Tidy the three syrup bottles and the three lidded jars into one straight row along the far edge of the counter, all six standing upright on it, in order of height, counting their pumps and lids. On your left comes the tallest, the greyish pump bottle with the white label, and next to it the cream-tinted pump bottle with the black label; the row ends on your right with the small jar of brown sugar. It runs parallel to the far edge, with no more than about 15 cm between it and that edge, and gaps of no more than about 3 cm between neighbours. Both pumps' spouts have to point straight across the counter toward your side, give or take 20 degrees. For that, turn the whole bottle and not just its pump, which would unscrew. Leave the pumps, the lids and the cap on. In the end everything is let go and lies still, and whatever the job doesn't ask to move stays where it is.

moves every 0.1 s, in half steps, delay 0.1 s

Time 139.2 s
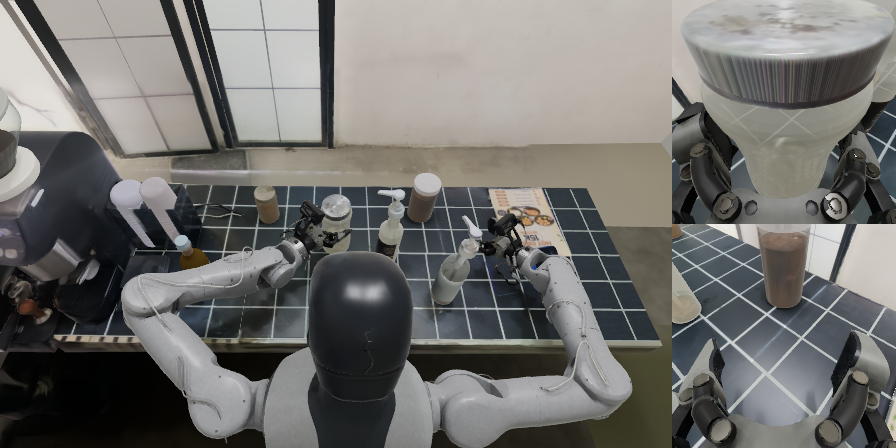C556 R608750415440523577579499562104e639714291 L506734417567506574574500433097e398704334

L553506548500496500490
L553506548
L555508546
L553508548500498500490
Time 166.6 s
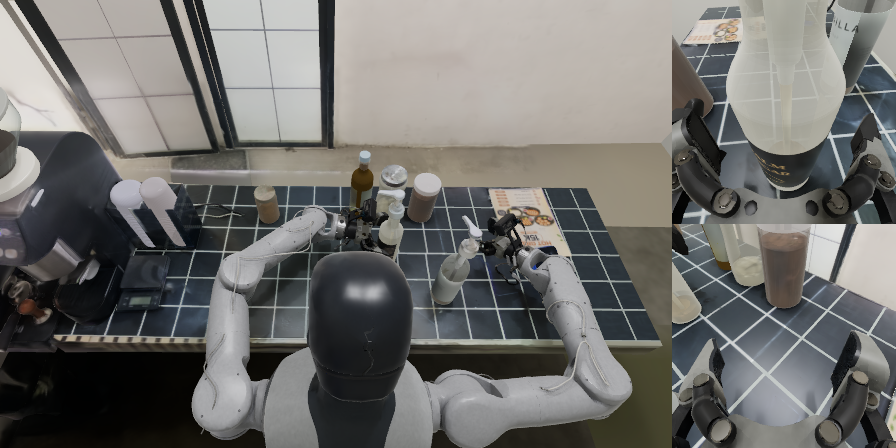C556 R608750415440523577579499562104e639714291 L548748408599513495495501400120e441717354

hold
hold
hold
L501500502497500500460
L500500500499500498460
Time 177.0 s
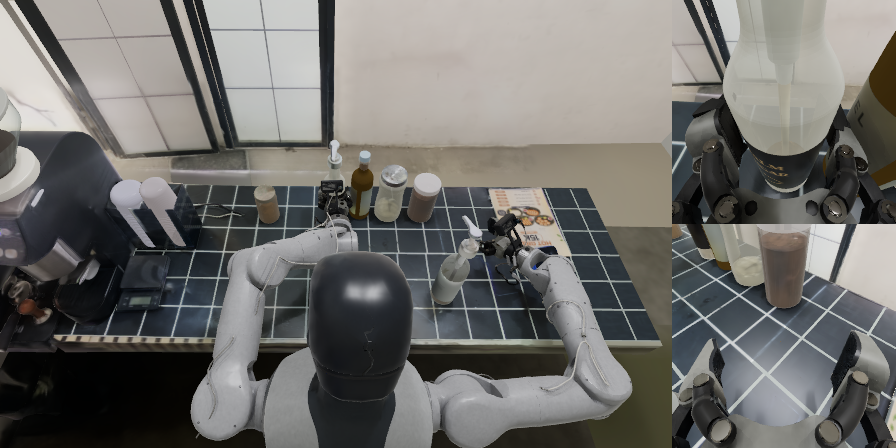C556 R608750415440523577579499562104e639714291 L500749458488512598599500512078e456698353

L502502499499500498507
hold
hold
hold
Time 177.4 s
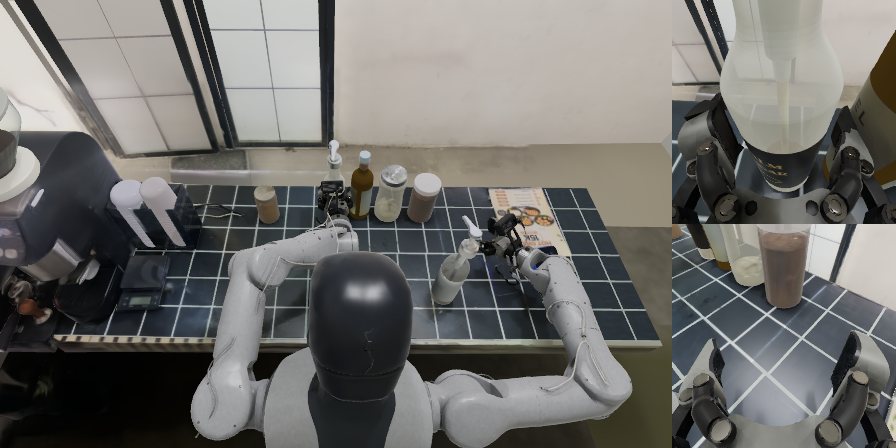C556 R608750415440523577579499562104e639714291 L501749458488513598599500512087e456698353

L497498472
L493496448
L483500440494502499500
L471498444494504499500e466448488
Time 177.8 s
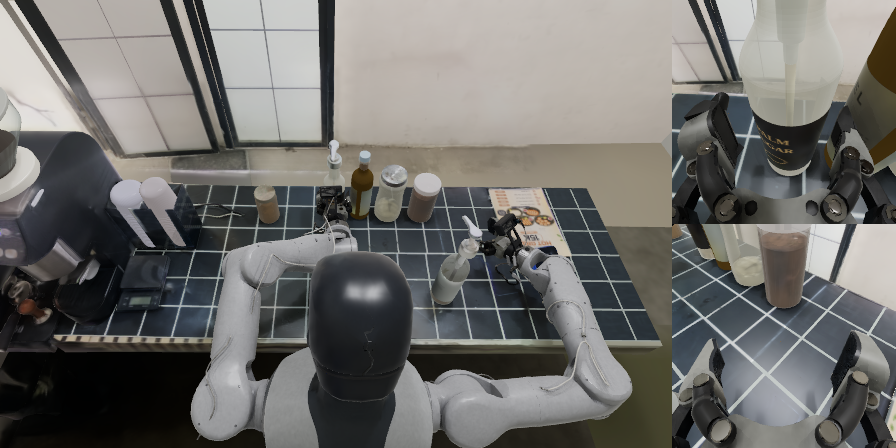C556 R608750415440523577579499562104e639714291 L499749451487513598599500513087e452695352

L454496455494504499500e465444484
L442498463494504502500
L432500473494502502500
L433502478493504500500
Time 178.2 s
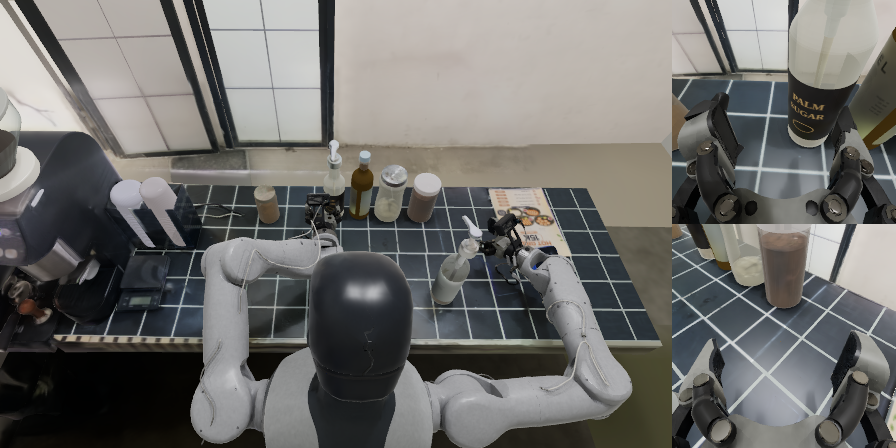C556 R608750415440523577579499562104e639714291 L490749443490518598599500510087e443686349

L432502483493504500500e459460478
L430500487493502500500e462462476
L430500490494502502500
L428500491494502502500
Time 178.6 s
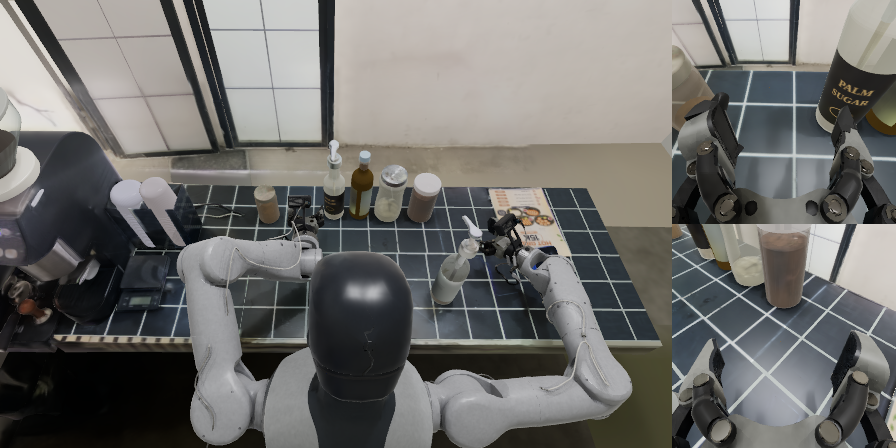C556 R608750415440523577579499562104e639714291 L478750439493523597600500507087e435680346

L427502490491502502500
L430500490493502500500
L428500491493502500500
L428502491493502500500
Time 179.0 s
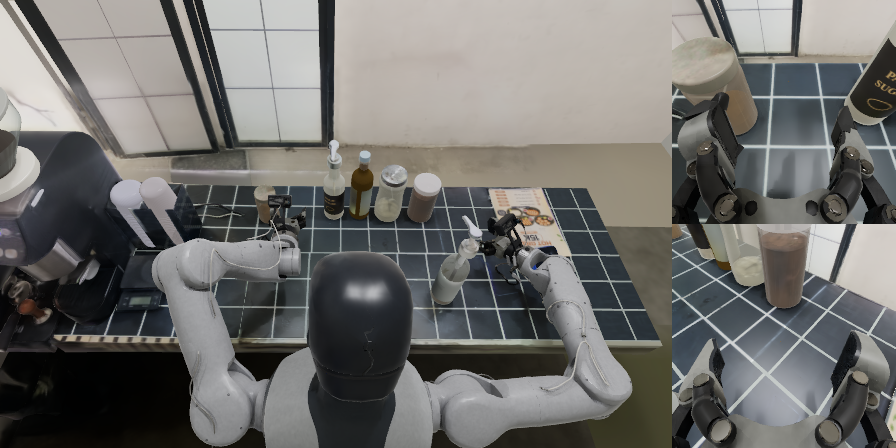C556 R608750415440523577579499562104e639714291 L463750437495529596600500505087e425674340

L455498496e467498482
L462500496497498502500e469500486
L462502493496500501500
L456502495496500501500
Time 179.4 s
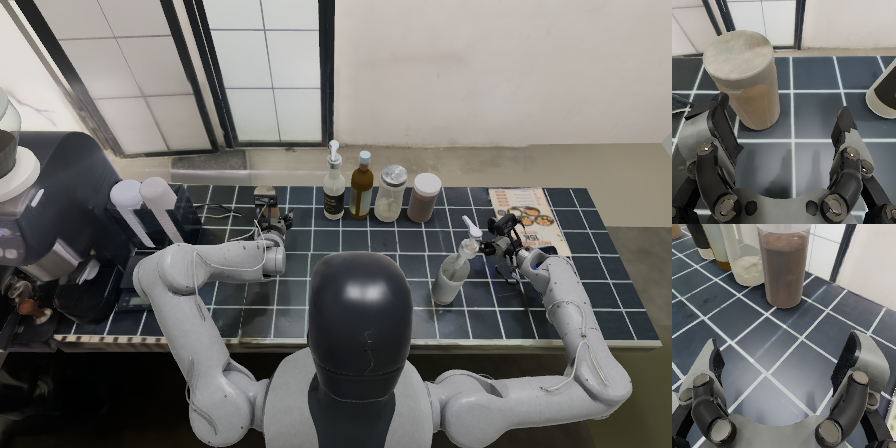C556 R608750415440523577579499562104e639714291 L453750436495532595600501505087e418673336

L473500498
L479500498
L479500498497502500500
L476502498
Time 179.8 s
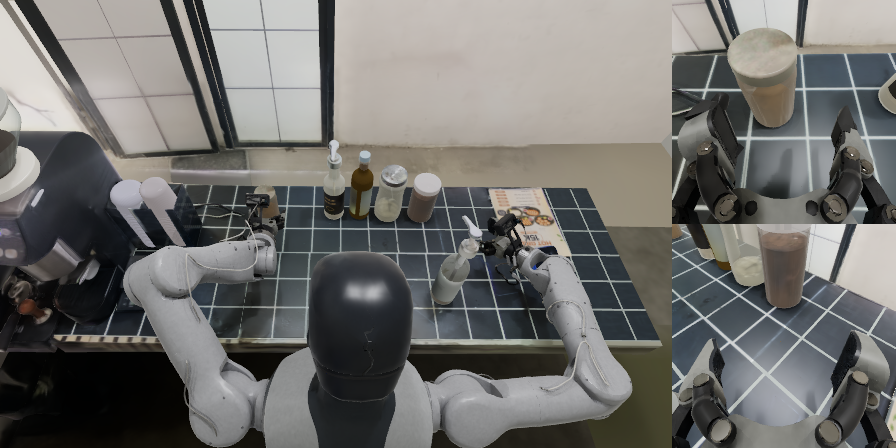C556 R608750415440523577579499562104e639714291 L447750436496534594600501504087e415672333

L480498500
L486500498
L486500498497500500500
L488500497
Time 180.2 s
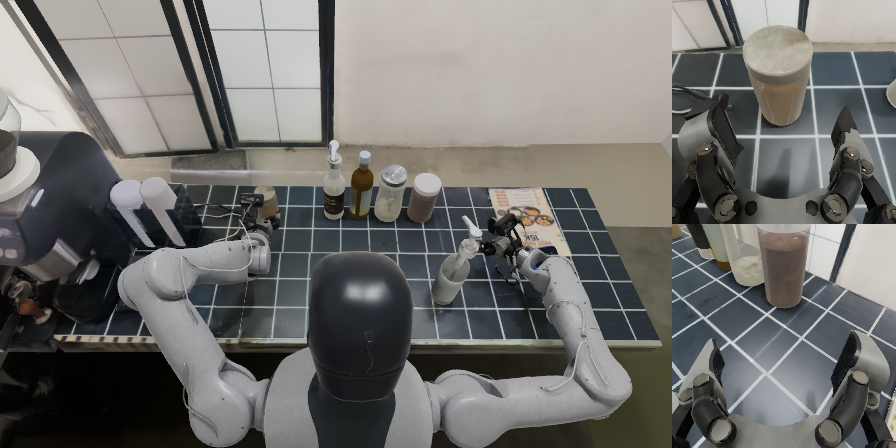C556 R608750415440523577579499562104e639714291 L444750436496535593600501504087e413671332

L487498500
L489502498
L492502499
L494500499
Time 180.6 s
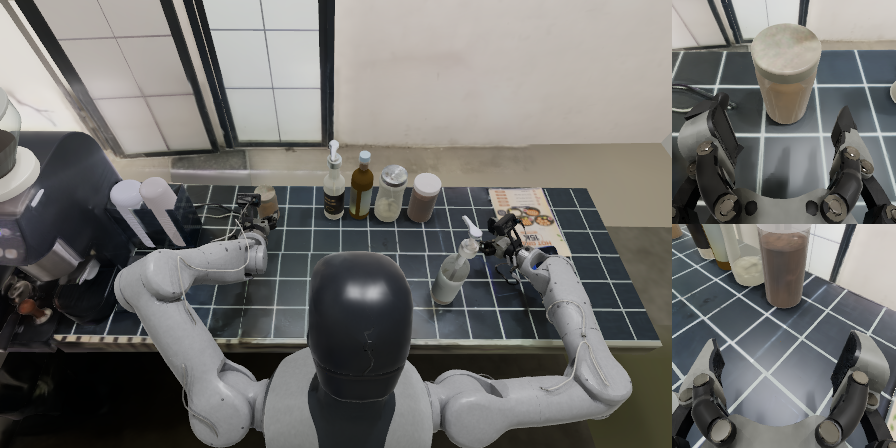C556 R608750415440523577579499562104e639714291 L442750435496536593600501504087e412671331

hold
hold
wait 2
L502514523498500501534
L506528548498500501534
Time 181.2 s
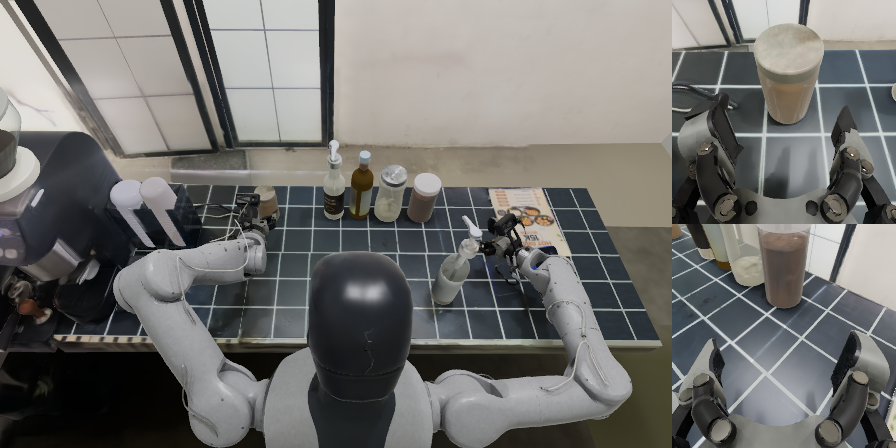C556 R608750415440523577579499562104e639714291 L441751436496536593600501504093e413671331

L506530555500500500522
L503528548500500500505
L502522539
L503514520
